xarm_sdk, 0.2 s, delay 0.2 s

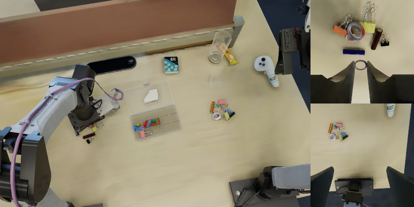R 272 -359 317, 44 -1 -90, -3 -100 0, 87. L 292 256 53, -2 3 -100, -94 -34 1, 20. Camera 3 43 868, 38 -6 -92, -16 -99 0
right.set_servo_cartesian([271.7, -359.2, 316.6, -179.7, -26.3, -1.8])
right.set_gripper_position(850)
left.set_servo_cartesian([291.6, 255.7, 53.4, 179.4, 2.2, -70.4])
left.set_gripper_position(192)

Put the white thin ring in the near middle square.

right.set_servo_cartesian([271.8, -359.2, 316.7, -179.7, -26.4, -1.8])
left.set_servo_cartesian([300.1, 253.0, 71.1, 181.6, 0.6, -70.4])
left.set_gripper_position(87)
